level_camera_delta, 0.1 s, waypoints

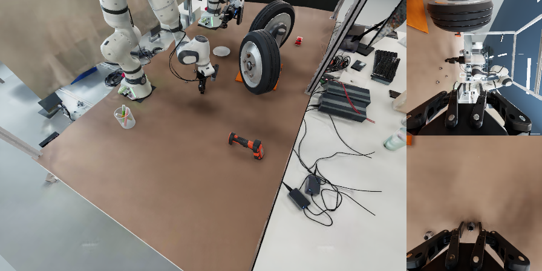R -20 852 945, 0 100 0, -21 0 -98, 42. L 108 601 1330, -47 0 -88, 1 -100 0, 46. Camera 863, -2 83 56, 100 2 0

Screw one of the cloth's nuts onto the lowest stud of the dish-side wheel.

R497493501500499501500 L500500500499500500501
